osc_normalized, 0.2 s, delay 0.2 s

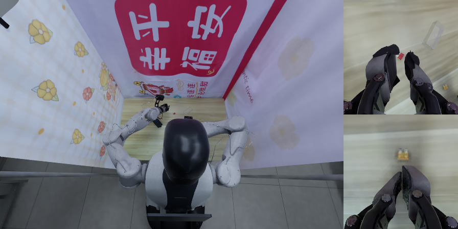R 361 -106 50, 35 0 -94, -3 -100 -1, 0. L 548 76 134, 57 -52 -64, -31 -85 42, 8. Camera -7 28 1303, 38 1 -92, 1 -100 -1

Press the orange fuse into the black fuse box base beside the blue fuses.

[0.021, 0.001, -0.022, 0.000, 0.000, 0.000, 0.53, 0.000, 0.000, 0.000, 0.000, 0.000, 0.000, 0.89]
